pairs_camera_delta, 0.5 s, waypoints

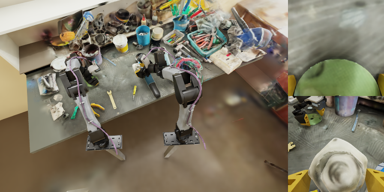R -38 -179 984, -84 -8 54, 38 -81 45, 60. L -377 -133 1119, 30 26 92, 61 69 -39, 93. Camera 925, -2 -48 -88

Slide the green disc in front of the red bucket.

R: position x=+0 y=+1 z=+0 rotation rx=-0.2 ry=+0.0 rz=-0.1 grip=-40 | L: position x=-3 y=+5 z=-3 rotation rx=-1.8 ry=-1.2 rz=-0.1
